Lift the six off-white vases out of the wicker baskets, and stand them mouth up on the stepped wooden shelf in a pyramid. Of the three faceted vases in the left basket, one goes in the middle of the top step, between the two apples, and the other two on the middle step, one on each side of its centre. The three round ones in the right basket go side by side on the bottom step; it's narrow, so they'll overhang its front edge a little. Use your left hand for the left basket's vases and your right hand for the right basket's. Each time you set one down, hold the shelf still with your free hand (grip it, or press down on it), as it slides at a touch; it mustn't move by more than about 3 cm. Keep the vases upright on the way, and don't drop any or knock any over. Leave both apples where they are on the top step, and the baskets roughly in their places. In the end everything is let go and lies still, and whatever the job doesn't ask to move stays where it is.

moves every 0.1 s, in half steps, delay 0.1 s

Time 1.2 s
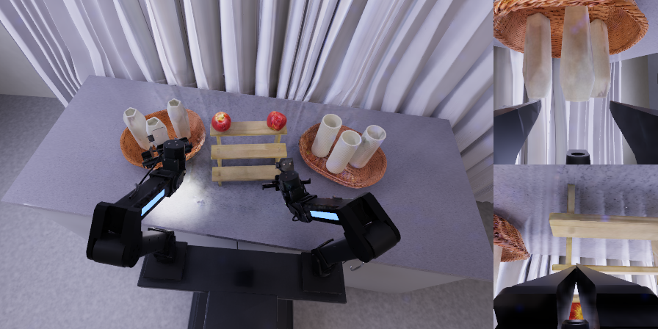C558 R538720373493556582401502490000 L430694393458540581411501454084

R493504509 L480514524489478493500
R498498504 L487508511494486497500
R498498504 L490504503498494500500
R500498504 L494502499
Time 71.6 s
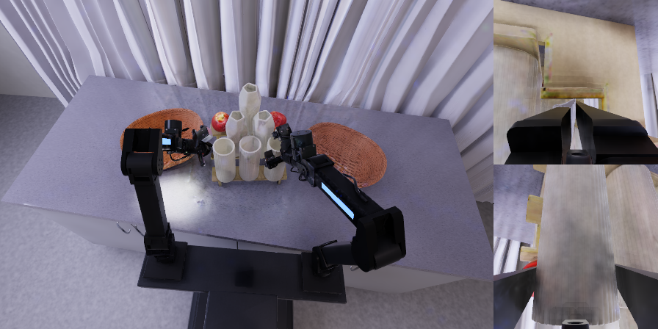C558 R533694382469565569409501459074 L479719404584548525472500596000

R495486511508502503511 L489550471477494512500
R497484506506502501509 L489550471477494512500
R498490502 L489550471477494512500
R500492502 L489550471477494512500
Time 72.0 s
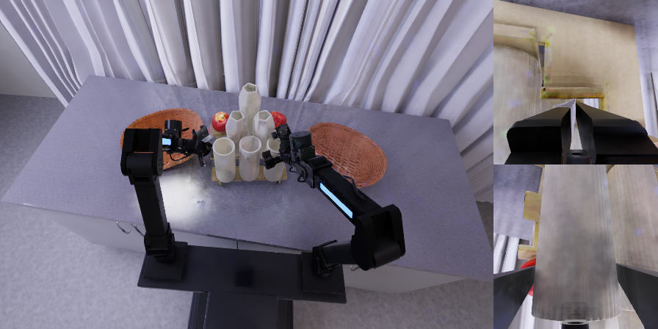C558 R532694383469563571409501459083 L479719404584548525472499596000

R500490500 L489550471477494510500
R503470492 L489550471475494511500
R508452481 L489550471475494511500
R515428468 L491550471475494513500
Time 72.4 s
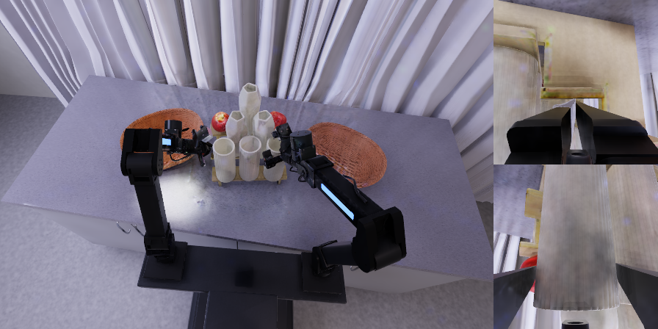C558 R532691382469562572409501459083 L479719404584548525472499596000

R522420457 L491550471477496512500
R553428448498510500500 L492534479483496508500
R580444443496516500500 L495518487488498505500
R597464443496522500500 L485494490494498503500
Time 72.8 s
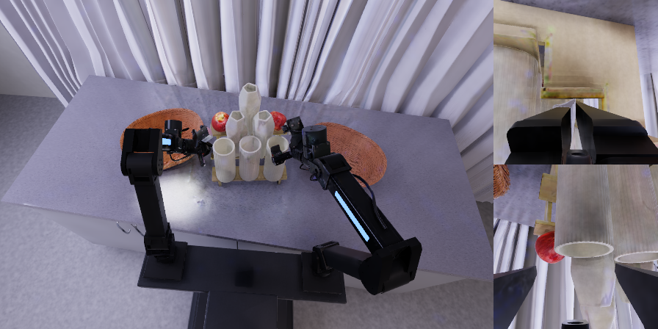C558 R539676375472561574407501464083 L479719404584548525472500596000

R599476447496522500500 L477470490498500500500
R578486460498518498500 L447440475498496496500
R555492468498512498500 L425420458495492494500
R524494483 L421422442491476491540
